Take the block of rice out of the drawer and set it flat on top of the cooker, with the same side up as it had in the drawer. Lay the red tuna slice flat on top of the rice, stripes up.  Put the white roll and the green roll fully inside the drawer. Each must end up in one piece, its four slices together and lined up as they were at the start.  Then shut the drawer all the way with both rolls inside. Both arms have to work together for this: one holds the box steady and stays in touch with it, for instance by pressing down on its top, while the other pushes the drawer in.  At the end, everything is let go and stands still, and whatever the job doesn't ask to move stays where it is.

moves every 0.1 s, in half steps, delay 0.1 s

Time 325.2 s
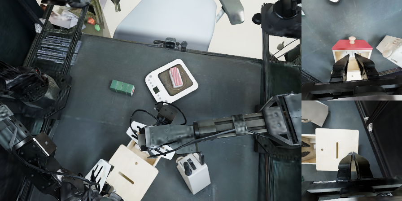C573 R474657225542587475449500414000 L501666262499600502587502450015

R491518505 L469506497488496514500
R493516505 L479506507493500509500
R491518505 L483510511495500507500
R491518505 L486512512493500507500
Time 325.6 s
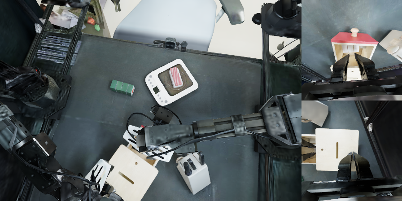C573 R474657225542587475449500414000 L497666258492600495588504454015

R491518505 L487514510493500507500
R493516505 L491512518
R493516505 L491510518497502505500
R491518505 L490512516497500505500
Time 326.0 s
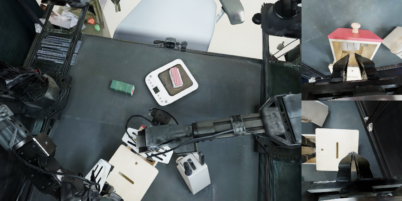C573 R474657225542587475449500414000 L496668255489599490589505455015

R491518505 L488512514497500505500
R490518503 L488512516495500505500
R491518505 L491510518
R491516505 L493508519
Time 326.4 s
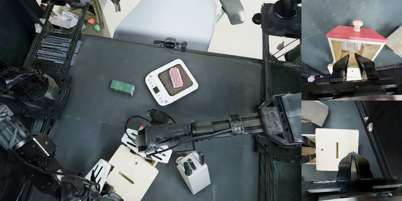C573 R474657225542587475449500414000 L494669255487598487590506457015

R491516505 L496506517
R491518505 L495504519
R491518505 L494504517
R491518505 L494504517
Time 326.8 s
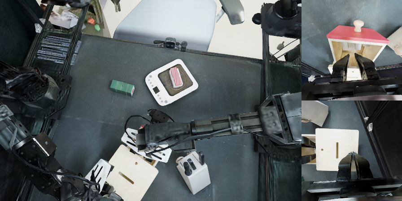C573 R474657225542587475449500414000 L494669255487598486590506457015

R491518505 L496504517
R491518505 L498502514
R493516505 L500500510
R493516505 L500500512
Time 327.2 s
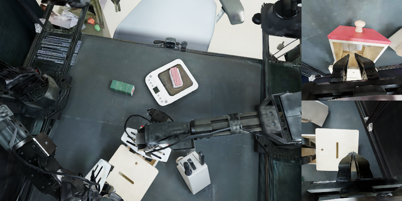C573 R474657225542587475449500414000 L494670255486598486590506457015

R491518505 L500498510
R491518505 L499500508
R493516505
R493516505
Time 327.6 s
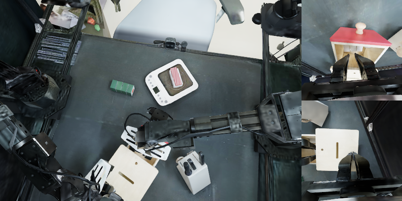C573 R474657225542587475449500414000 L494670256486598486590506456015

R490518503
R493516505
R491518505
R491518505 L507492507505504495500
R490518503 L515484518511506490500
R491518505 L520476525516510487500
R491518505 L519464530518512487500
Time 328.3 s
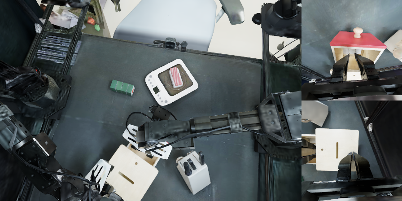C573 R474657225542587475449500414000 L496670259491599491589504454015

R491518505 L517460530521512489500
R491518505 L514460526521512491500
R491516505 L506466513516506496500
R490518503 L501470506512504498500
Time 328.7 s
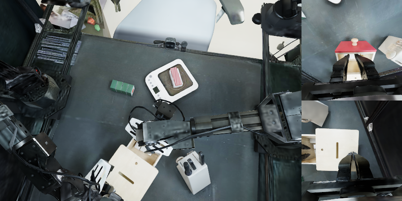C573 R474657225542587475449500414000 L500667266500600503585501447015

R491518505 L503474504510504498500
R491518505 L503478508506504501500
R491518505 L501482508
R491518505 L503482508
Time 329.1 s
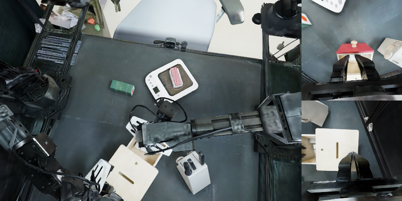C573 R474657225542587475449500414000 L502665268503600508584502446015

R491516505 L505482509
R493516505 L505482509
R491518505 L504480514
R493516505 L506480515
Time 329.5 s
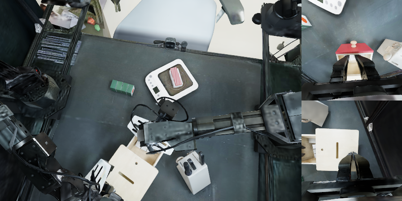C573 R474657225542587475449500414000 L503666268503600508584502446015

R493516505 L504482512
R491516505 L500482510
R491518505 L499482508
R491518505 L499482506
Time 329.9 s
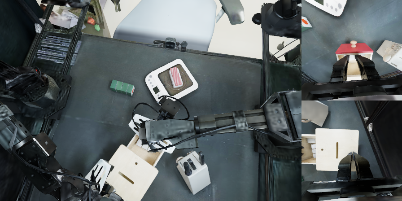C573 R474657225542587475449500414000 L504665269503600508584502446015

R493516505 L499482508
R493516505 L499482508
R491516505 L499484506
R491518505 L499492506
R490516503 L499496504
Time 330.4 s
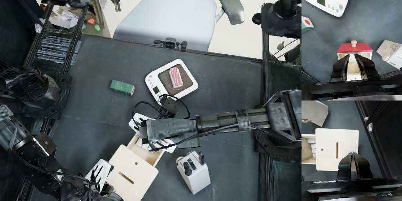C573 R474657225542587475449500414000 L503664270501600508584503446015

R491518505
R490518503
R491518505
R491516505
R491518505
R491518505 L490500487496498503500
R491518505 L480502473493494505500
R490518503 L474508461487490508500
R490518503 L470516452485490510500
R491518505 L472526450485490508500
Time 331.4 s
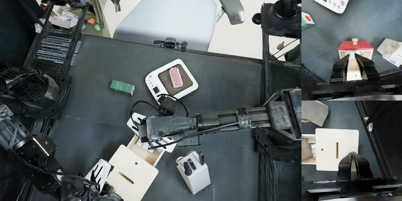C573 R474657225542587475449500414000 L501662268498600504585504447015

R490518503 L476532451485490508500
R491518505 L484528460489492506500
R491518505 L488528461490492503500
R493516505 L492536463490492502500
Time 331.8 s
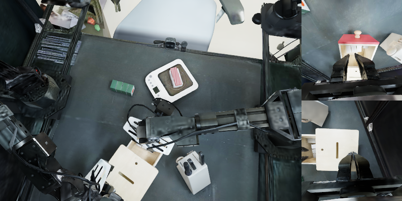C573 R474657225542587475449500414000 L497663264491600497587506450015

R490518503 L495538464490492502500
R491518505 L497534470494494499500
R491518505 L500532472494494499500
R493516505 L497534470494494499500
